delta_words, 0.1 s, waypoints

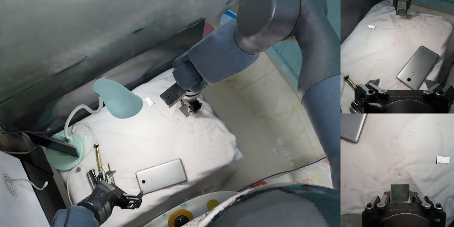R 53 1187 387, 0 100 0, -62 0 79, 39. L -118 1134 151, 31 83 46, 82 2 -58, 96. Camera 1305, 0 95 30, 100 0 0

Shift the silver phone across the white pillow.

R left 1 up 1 away 2 tipaway 0 close 15 L right 4 down 5 near 1 tipnear 1 cw 1 close 1
